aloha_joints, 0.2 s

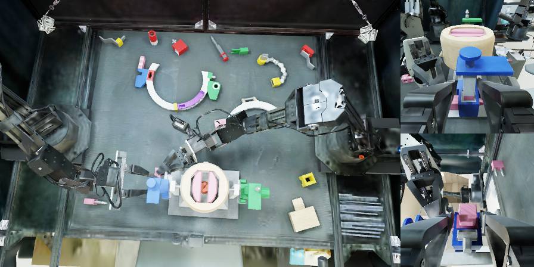R joints 0 35 19 144 59 -69, -125 113 122, -52 85 -2, 1 -2 -100, 33. L joints -49 -8 57 113 50 -141, -165 122 168, -3 -96 -27, -100 3 0, 26. Camera -254 -10 1008, 27 1 -96, 4 -100 0
[-0.863, -0.146, 1.001, 1.980, 0.879, -2.469, 0.44, 0.000, 0.603, 0.328, 2.505, 1.025, -1.213, 0.55]

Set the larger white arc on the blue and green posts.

[-0.863, -0.146, 1.001, 1.980, 0.879, -2.469, 0.46, -0.012, 0.600, 0.330, 2.508, 1.024, -1.214, 0.56]
